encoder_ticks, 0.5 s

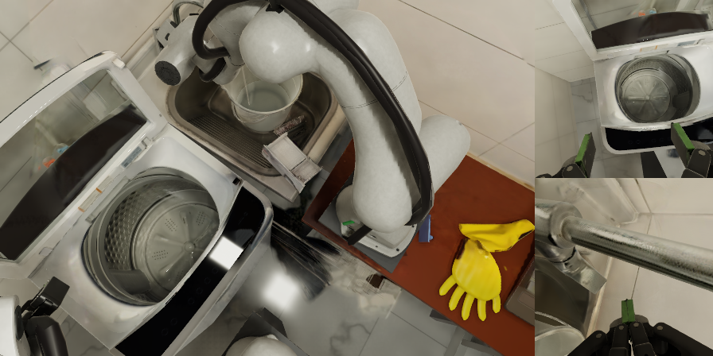R joints -8 48 4 -96 -98 131 39, 724 -441 156, 40 -76 -51, 39 -37 85, 0. L joints 5 -64 6 -161 2 127 11, 349 310 521, 50 2 -87, -1 -100 -3, 88. Camera 98 56 1052, 17 -23 -96, -80 -60 0
1957,2598,2098,954,934,3535,2487,0,2109,1323,2114,218,2069,3493,2175,88

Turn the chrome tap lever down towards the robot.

1965,2764,2069,1153,923,3517,2372,0,2109,1323,2114,218,2069,3493,2175,88
